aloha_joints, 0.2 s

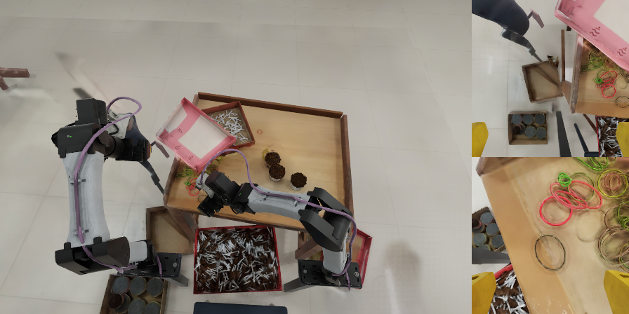R joints 62 111 73 -12 0 2, 233 126 64, 29 55 -78, 87 -49 -2, 80. L joints 13 78 98 -84 6 12, 276 358 296, 45 -1 -89, -1 -100 1, 94. Camera -121 27 957, 51 1 -86, 5 -100 2
[0.235, 1.364, 1.705, -1.461, 0.110, 0.213, 1.00, 1.083, 1.945, 1.266, -0.217, 0.000, 0.026, 0.84]

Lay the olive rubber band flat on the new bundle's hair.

[0.235, 1.364, 1.705, -1.461, 0.110, 0.213, 1.00, 1.095, 1.973, 1.265, -0.189, 0.026, 0.034, 0.85]
